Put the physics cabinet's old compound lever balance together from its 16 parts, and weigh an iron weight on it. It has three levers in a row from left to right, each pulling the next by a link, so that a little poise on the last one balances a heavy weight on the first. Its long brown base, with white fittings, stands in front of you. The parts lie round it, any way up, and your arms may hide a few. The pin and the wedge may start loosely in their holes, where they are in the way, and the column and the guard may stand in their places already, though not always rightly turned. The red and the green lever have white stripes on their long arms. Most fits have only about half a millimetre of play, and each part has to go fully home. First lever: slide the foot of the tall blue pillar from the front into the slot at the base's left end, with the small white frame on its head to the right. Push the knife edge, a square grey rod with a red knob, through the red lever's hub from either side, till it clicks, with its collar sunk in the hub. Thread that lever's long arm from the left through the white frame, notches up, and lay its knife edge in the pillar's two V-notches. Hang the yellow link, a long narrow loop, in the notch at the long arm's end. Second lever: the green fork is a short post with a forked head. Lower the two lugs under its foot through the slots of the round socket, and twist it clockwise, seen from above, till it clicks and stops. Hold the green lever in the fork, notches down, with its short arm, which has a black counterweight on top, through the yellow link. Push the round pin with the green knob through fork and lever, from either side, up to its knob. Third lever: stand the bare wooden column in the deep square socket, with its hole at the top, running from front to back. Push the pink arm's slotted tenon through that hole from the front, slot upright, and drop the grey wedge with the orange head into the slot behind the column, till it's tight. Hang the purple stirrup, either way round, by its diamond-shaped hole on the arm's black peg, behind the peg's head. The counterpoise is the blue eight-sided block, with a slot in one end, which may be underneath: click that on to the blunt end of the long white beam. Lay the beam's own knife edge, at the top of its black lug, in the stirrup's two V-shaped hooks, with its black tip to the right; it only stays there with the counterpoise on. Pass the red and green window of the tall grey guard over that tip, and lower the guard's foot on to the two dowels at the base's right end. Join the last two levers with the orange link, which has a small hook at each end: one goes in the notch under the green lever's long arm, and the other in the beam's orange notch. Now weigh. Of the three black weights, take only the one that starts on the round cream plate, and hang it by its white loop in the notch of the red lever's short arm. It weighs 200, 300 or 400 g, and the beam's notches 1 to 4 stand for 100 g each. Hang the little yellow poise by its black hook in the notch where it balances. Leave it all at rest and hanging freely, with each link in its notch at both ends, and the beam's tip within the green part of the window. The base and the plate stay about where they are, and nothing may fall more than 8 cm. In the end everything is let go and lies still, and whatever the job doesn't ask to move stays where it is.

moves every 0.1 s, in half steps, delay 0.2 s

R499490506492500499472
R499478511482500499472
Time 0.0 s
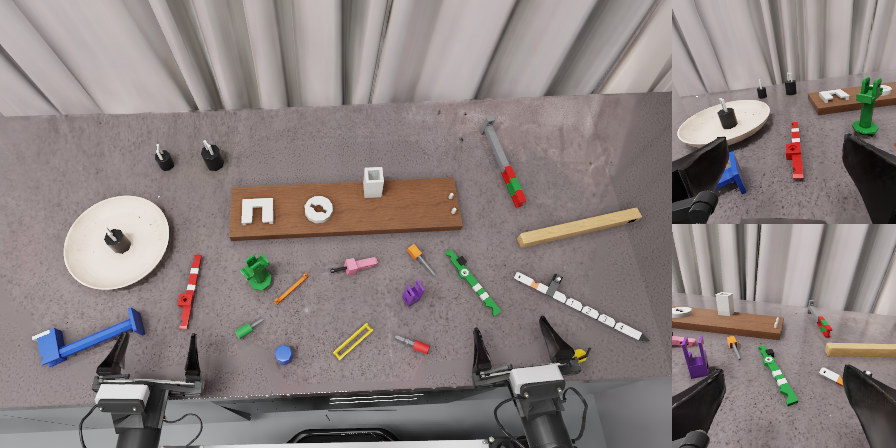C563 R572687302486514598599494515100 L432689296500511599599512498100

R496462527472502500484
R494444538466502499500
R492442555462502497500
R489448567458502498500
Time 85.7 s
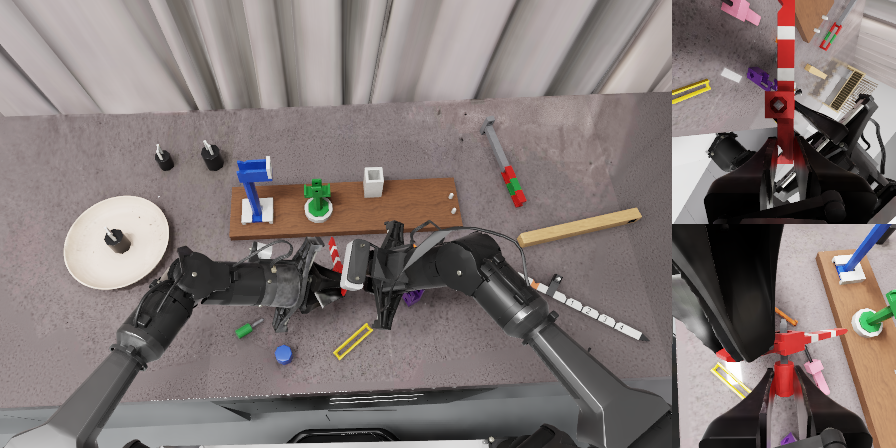C563 R507677317445582517517490598015 L505665310585551516535424554014

R510506500
R510506500
R510506500
R510508500
R509508498 L500504500
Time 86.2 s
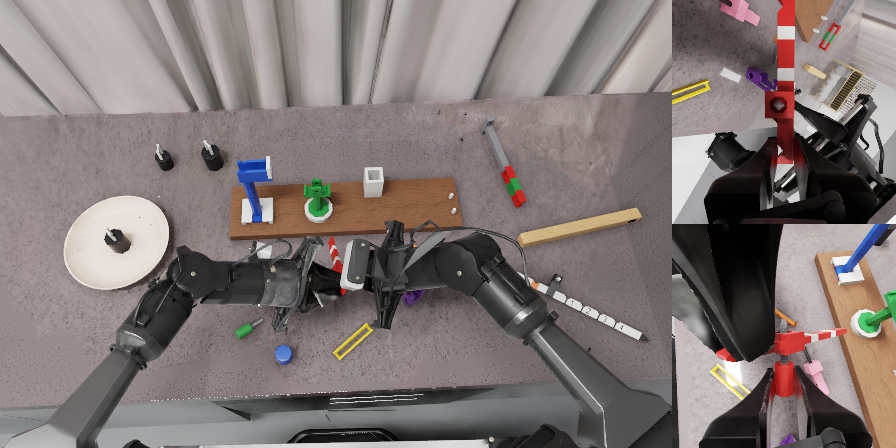C563 R507677317445582518517490598015 L505664310585550515535424554014

R507508499 L500504500
R507508499 L500504503
R506506501 L500504503
R506506501
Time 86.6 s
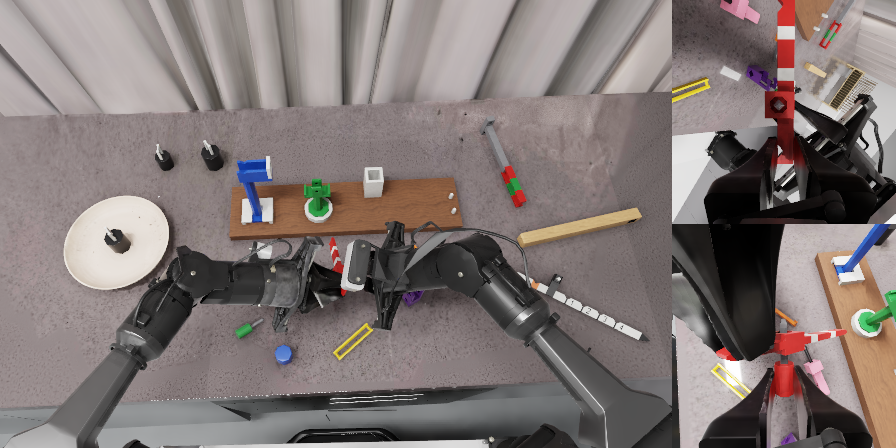C563 R507677317445582518517490598015 L505665310585550515535424555014

R504504502
R504504502
R504502502
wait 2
R500502497499498498514
R499502496499498498514
R500502497499498498511
R502510496 L498488501
R502514496 L500482500506500498490
R502514496 L500482500506500498490
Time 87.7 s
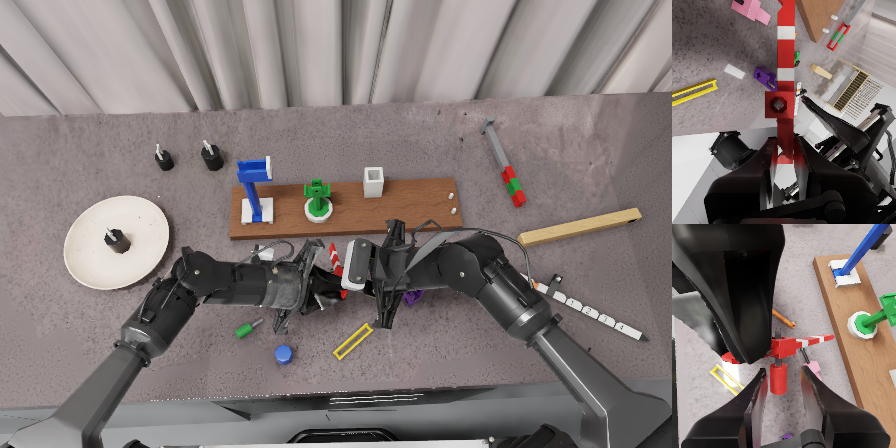C563 R507675317445581519517489598028 L505667309585551513536426557014

R502514496 L500482500506498498490
R502512496 L500484500
R502512496 L501488502
R500510497 L501494502
R502510499
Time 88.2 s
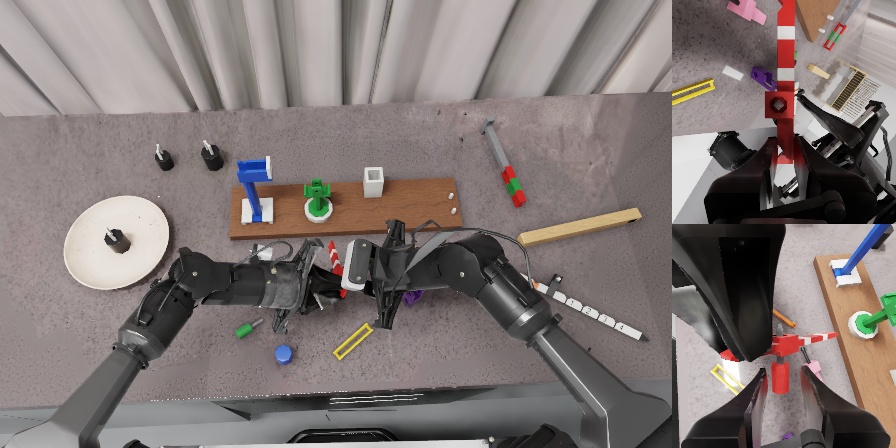C563 R507676317445581519517489598028 L505666309585551514536425556014

R502508499
R502504499
hold
hold
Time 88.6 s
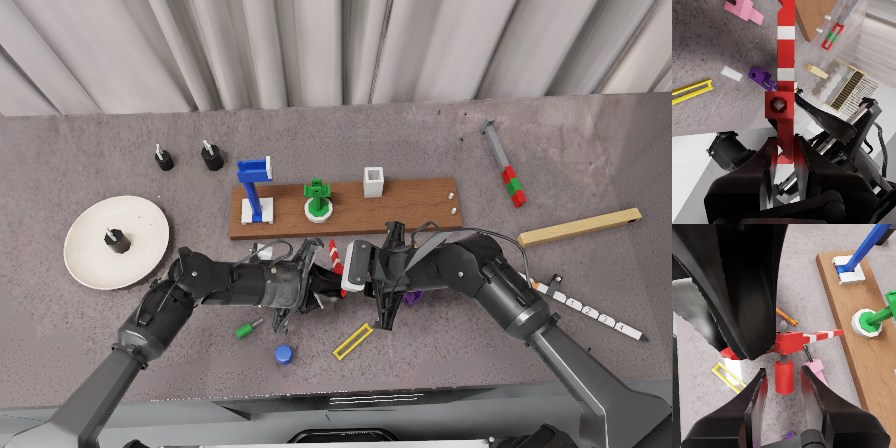C563 R507677317445582518517490598028 L505666310585550515535424555014

R506494501
R512488498
R519474495
R529458495
R533444494
